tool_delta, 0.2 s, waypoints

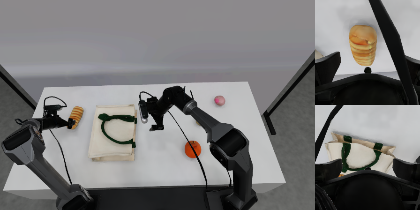R -52 753 441, -43 90 8, 18 17 -97, 98. L -536 915 529, 8 82 56, -99 -1 15, 98. Camera 994, -2 82 57, 100 2 0

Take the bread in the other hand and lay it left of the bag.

R500500500500500500501 L501494488502501500501
